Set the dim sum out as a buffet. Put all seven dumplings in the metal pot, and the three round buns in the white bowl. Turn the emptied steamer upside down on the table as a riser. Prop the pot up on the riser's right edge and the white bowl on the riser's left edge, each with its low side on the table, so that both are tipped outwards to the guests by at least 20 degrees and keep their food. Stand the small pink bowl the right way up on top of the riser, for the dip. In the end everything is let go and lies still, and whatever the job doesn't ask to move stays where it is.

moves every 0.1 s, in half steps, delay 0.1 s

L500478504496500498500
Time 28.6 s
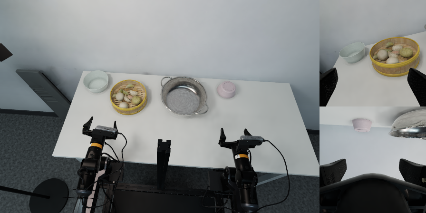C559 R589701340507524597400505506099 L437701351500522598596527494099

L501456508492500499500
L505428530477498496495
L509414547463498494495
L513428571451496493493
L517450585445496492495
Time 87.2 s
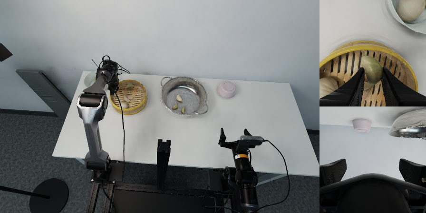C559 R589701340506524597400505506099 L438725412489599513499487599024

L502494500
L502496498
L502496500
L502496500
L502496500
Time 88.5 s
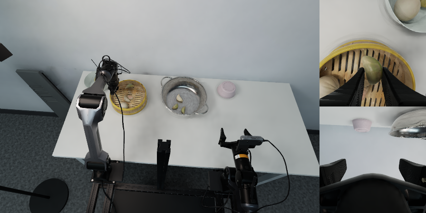C559 R589701340506524597400505506099 L438724412489598514500486599023

L593484486506530497490
L631480480508544495490
L660484475510554495490
L672488474509558493490
L676498474507558493490
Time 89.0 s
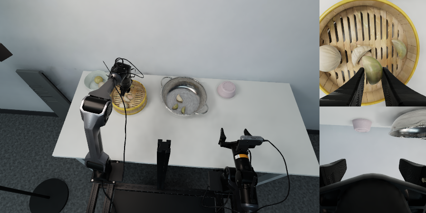C559 R589701340506524597400505506099 L461721408494598521524481595023

L676504474508558495490
L676504476508558495490
L679502478510560495490
L677500478509560493490
L678500476509560493490
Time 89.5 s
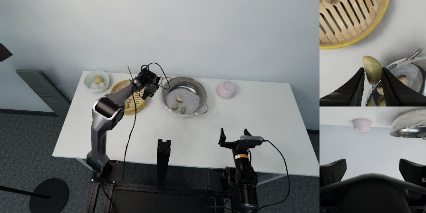C559 R589701340506524597400505506099 L497721402507596526561475575023

L678502476509558493490
L678506474510558495490
L672514474510558495490
L666522471508558497490
L632544476504546500490
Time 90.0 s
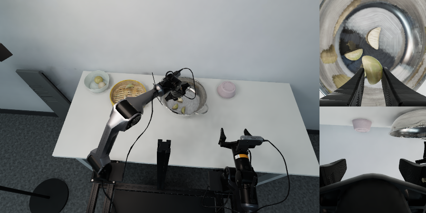C559 R589701340506524597400505506099 L534722397523593528584466542023

L605564481500536502490
L561584492496522504490
L532594501495512507490
L513586505494504505490
L511574507
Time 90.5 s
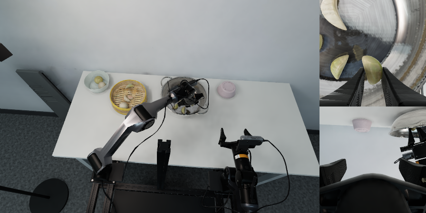C559 R589701340506524597400505506099 L550737393526594522592469525023

L511550509
L509534507
L504522504
L502514502
L502502502502502498514
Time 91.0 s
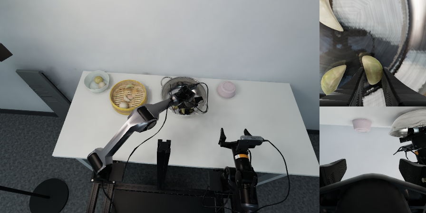C559 R589701340506524597400505506099 L552745395526594522592469525023

L504492502502502496510
L504492504502502498505
L502490504
L502492504
L502492502
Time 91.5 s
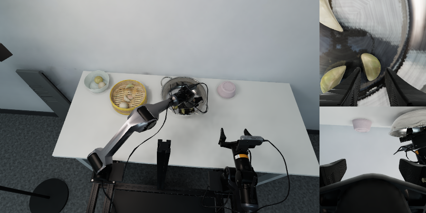C559 R589701340506524597400505506099 L552745395526594522592468524033

L502492502
L502492502
L502494504
L502494502
L502496502
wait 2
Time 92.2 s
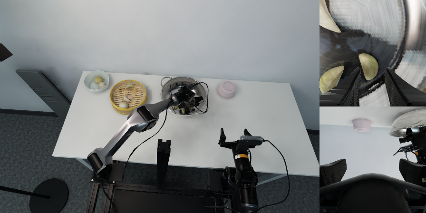C559 R589701340506524597400505506099 L552744395527593523592468523033

hold
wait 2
L500476498500500498500
L500450500
L489418495
L477394492502502498500
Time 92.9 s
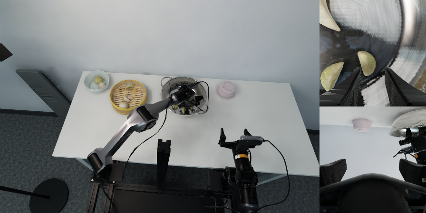C559 R589701340506524597400505506099 L552740394527594522592468523033

L443394492502508502500
L411408493501512506500
L371446497499518514500
L347472500498522518500
L335496499496526521506
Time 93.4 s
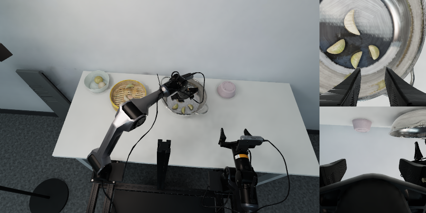C559 R589701340506524597400505506099 L538720393527594521594470515033

L335506499496526521506
L335508499498528520506
L335510499498528520500
L335510499498528520500
L335510497496528521500
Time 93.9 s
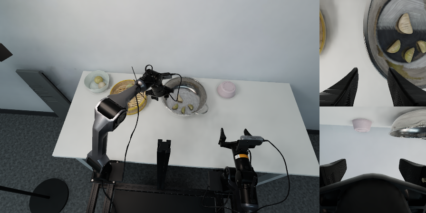C559 R589701340506524597400505506099 L503719392517598514599483497040

L332510493496528523506
L332510491494528523506
L332510491494528523505
L332512491494528523500
L358526489490524521500
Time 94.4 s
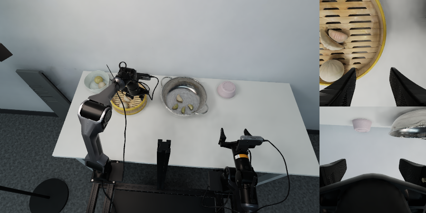C559 R589701340506524597400505506099 L469719392507599510598496478047

L384540488486520518500
L429544489485514512500
L461546490487508507500
L481536490488504505500
L489524489492500505500
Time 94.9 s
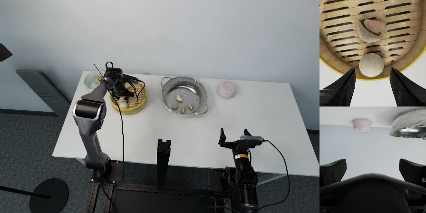C559 R589701340506524597400505506099 L452724392500600505594502467047

L489516491494500503500
L491514491
L491514491
L491514491494498503500
L491512493
